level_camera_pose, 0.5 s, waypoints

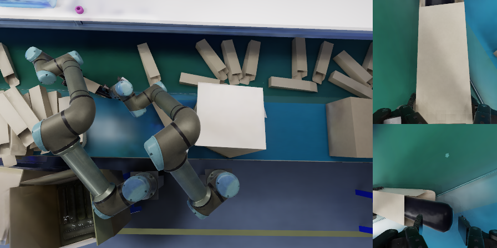R -432 1127 472, -52 82 24, 74 57 -36, 55. L -654 1176 578, 30 95 -1, -42 12 -90, 70. Camera 1194, 3 97 25, 100 -3 0
R392782368448582524574557464055 L337794394530595499458512410070

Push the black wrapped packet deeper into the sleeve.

R383783372443578526570562466055
